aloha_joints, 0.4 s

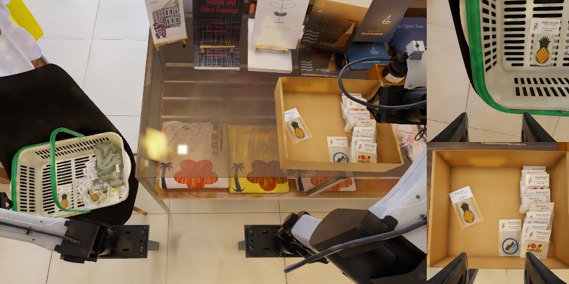R joints -41 79 91 -79 -19 -37, 252 -377 272, 49 0 -87, 0 -100 0, 44. L joints 77 145 78 -18 9 65, 114 624 -170, 17 6 -98, 21 -98 -2, 42. Camera -22 -9 752, 37 -4 -93, -1 -100 4
[1.345, 2.523, 1.361, -0.311, 0.152, 1.129, 0.43, -0.720, 1.373, 1.586, -1.383, -0.328, -0.648, 0.45]

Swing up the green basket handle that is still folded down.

[1.370, 2.606, 1.486, -0.387, 0.186, 1.162, 0.44, -0.720, 1.373, 1.586, -1.383, -0.328, -0.648, 0.46]
